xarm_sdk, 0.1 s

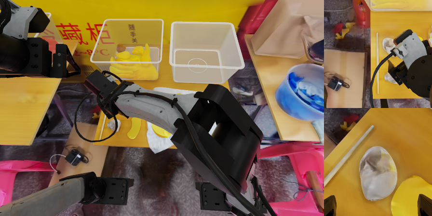R 317 198 59, 43 35 -83, 63 -77 0, 79. L 276 271 299, 45 -1 -89, 1 -100 1, 98. Camera 58 -4 547, 44 4 -90, 4 -100 -2
right.set_servo_cartesian([316.9, 198.5, 59.5, 179.8, -33.6, 39.5])
right.set_gripper_position(687)
left.set_servo_cartesian([276.4, 270.9, 299.0, 179.1, -26.6, 0.8])
left.set_gripper_position(850)

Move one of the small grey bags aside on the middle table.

right.set_servo_cartesian([331.7, 207.6, 31.4, 179.7, -33.2, 39.2])
right.set_gripper_position(684)
left.set_servo_cartesian([276.4, 270.8, 299.1, 179.1, -26.6, 0.8])
